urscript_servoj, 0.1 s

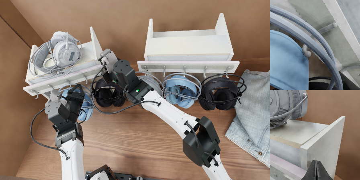R joints 50 126 119 7 0 -1, 433 259 394, 65 76 1, 76 -65 2, 0. L joints 31 57 43 4 21 -52, 337 384 323, 97 19 -17, 24 -54 81, 47. Camera -9 -15 859, 53 20 -82, 11 -98 -17
servoj([0.8761, 2.1941, 2.0818, 0.1200, 0.0056, -0.0193]) # right
rq_move(255) # right
servoj([0.5384, 1.0016, 0.7478, 0.0783, 0.3593, -0.9044]) # left
rq_move(127) # left

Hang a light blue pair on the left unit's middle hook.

servoj([0.8716, 2.2148, 2.0614, 0.0960, 0.0063, -0.0117]) # right
servoj([0.5329, 1.0301, 0.7378, 0.1156, 0.3508, -0.9261]) # left
rq_move(245) # left
